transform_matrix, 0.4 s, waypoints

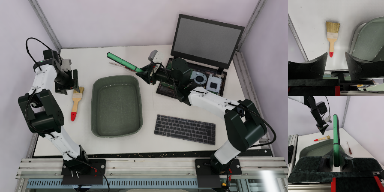R 351 42 273, 41 91 0, 91 -41 8, 18. L 357 396 114, 31 -4 -95, 13 -99 8, 64. Camera -181 -3 958, 51 3 -86, 0 -100 -3
right matrix: -0.073 0.907 0.415 0.351 0.035 -0.413 0.910 0.042 0.997 0.081 -0.002 0.273; gripper: 0.018
left matrix: 0.941 0.126 0.314 0.357 0.146 -0.988 -0.041 0.396 0.305 0.085 -0.948 0.114; gripper: 0.064

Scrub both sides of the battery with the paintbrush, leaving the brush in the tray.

right matrix: -0.625 0.616 0.480 0.370 0.332 -0.346 0.877 0.072 0.707 0.707 0.011 0.315; gripper: 0.000
left matrix: 0.982 0.011 0.186 0.339 0.013 -1.000 -0.010 0.407 0.186 0.012 -0.982 0.063; gripper: 0.070
